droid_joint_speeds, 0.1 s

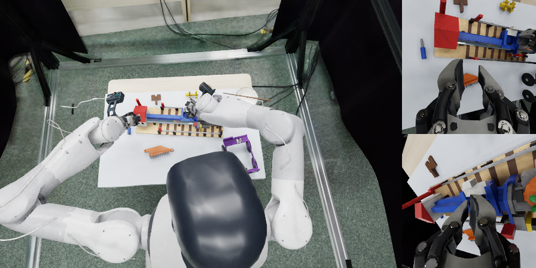R joints 16 -85 -47 -77 120 24 -7, 538 41 109, 41 35 -84, -47 -71 -52, 0. L joints -26 -15 38 -118 -37 27 -25, 458 261 223, 55 -30 -78, 1 -93 36, 20. Camera 9 16 1235, 33 -2 -94, -5 -100 0

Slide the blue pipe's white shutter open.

[-0.05, 0.01, 0.03, -0.03, 0.04, -0.06, -0.09, 1.00, 0.00, 0.00, 0.00, 0.00, 0.00, 0.00, 0.00, 0.84]
